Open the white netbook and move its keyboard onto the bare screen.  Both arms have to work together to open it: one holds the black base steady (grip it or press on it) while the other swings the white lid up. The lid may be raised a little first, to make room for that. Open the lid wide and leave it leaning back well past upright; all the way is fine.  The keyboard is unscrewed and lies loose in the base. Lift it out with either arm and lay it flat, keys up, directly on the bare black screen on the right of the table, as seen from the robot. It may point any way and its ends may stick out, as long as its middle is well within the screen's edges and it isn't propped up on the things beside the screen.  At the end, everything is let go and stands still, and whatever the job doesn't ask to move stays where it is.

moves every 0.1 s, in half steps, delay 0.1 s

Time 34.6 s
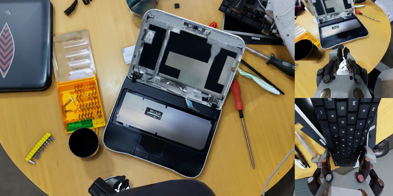C578 R591804375510597522545476586094e587710290 L489792262556539572578502438000e440742142

R500504498
R500504498
R500504498
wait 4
R500506500
R500512498498500498490
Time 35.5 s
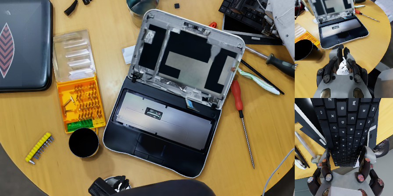C578 R591804374510597522544476586094e587710290 L489792262556539572578502438000e440742142

R500514498
R500514498
R502514500
R500510500
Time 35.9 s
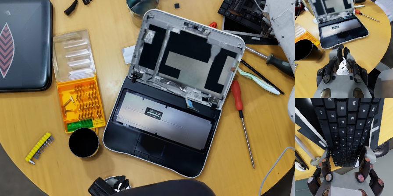C578 R591807374511597522544476587094e585713290 L489792262556539572578502438000e440742142

R500508500
R500506500
R500508500
R500506500
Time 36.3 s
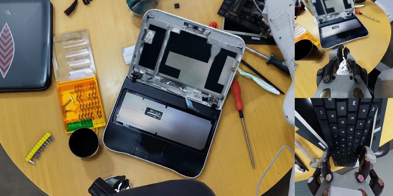C578 R591809374511597522544476586094e583714290 L489792262556539572578502438000e440742142

R500508498
R500500500
hold
hold
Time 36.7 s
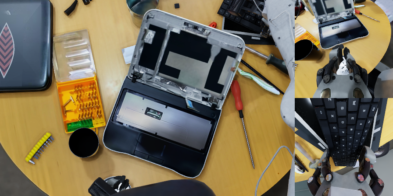C578 R591809375511597522544476586094e583715290 L489792262556539572578502438000e440742142

hold
R500500500500500500518
R500500500500500500518
R500500500500500500515
hold
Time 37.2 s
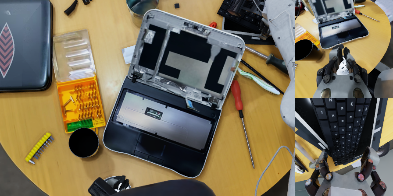C578 R591809375511597522544476586110e583715290 L489792262556539572578502438000e440742142

hold
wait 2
R500478500
R500456500
R497420494
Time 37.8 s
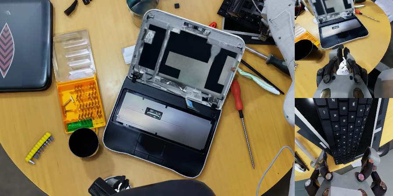C578 R591807374511597521544476587111e585712289 L489792262556539572578502438000e440742142

R490398485
R478390467
R472394454
R480438469e552466472
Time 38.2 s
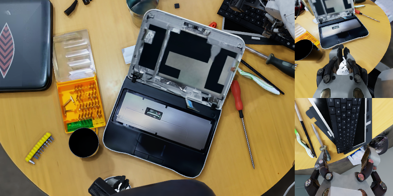C578 R588789369512597521544476586111e598698287 L489792262556539572578502438000e440742142

R491476493e522496489
hold
hold
hold
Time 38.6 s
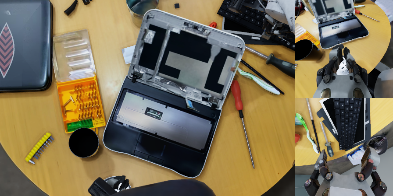C578 R586784366511597522544476587111e603694284 L489792262556539572578502438000e440742142

hold
hold
hold
hold
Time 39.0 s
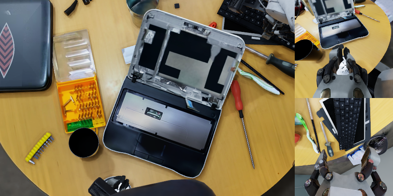C578 R586784366511597522544476587111e603694284 L489792262556539572578502438000e440742142

hold
hold
hold
hold
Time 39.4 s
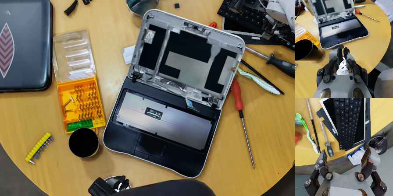C578 R586784366511597522544476587111e603694284 L489792262556539572578502438000e440742142

hold
hold
hold
hold
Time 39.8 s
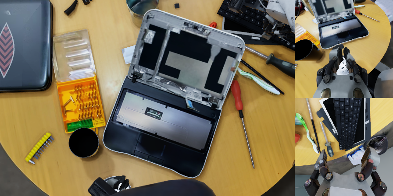C578 R586784366511597522544476587111e603694284 L489792262556539572578502438000e440742142

done
